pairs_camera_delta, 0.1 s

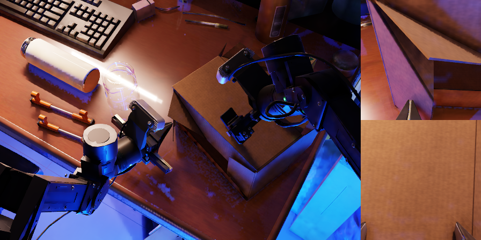R 119 -19 846, -35 9 93, 73 -59 34, 80. L -27 15 941, 71 -44 56, 68 62 -39, 0. Camera 874, -2 -52 -86

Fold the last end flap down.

R: position x=+9 y=+25 z=+14 rotation rx=-4.3 ry=+3.4 rz=-1.9 grip=+1 | L: position x=+27 y=-7 z=+4 rotation rx=-0.1 ry=+0.1 rz=-0.3
